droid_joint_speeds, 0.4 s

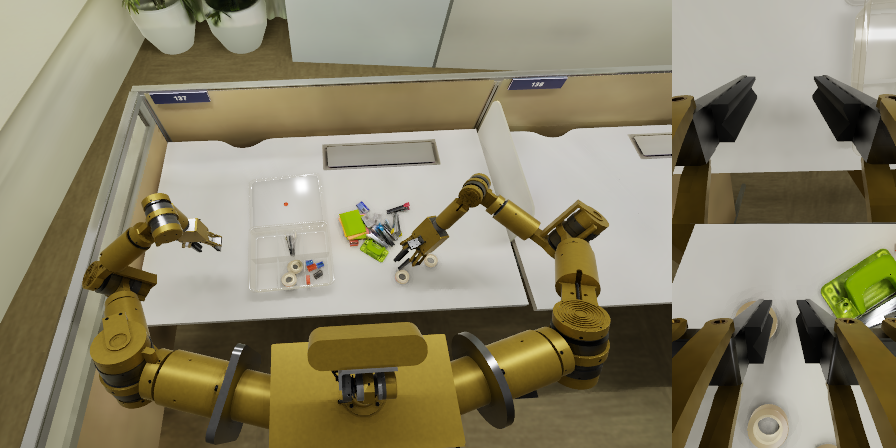R joints -37 48 37 -85 85 86 -62, 379 -202 64, -15 41 -90, 94 34 0, 21. L joints 25 46 -44 -108 -70 117 -65, 432 443 152, 13 -1 -99, -1 -100 1, 51. Camera -86 43 1266, 46 -2 -89, -5 -100 -1

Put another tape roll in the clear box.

[-0.10, -0.37, 0.04, -0.20, 0.25, 0.04, -0.37, 0.75, 0.00, 0.00, 0.00, 0.00, 0.00, 0.00, 0.00, 0.43]
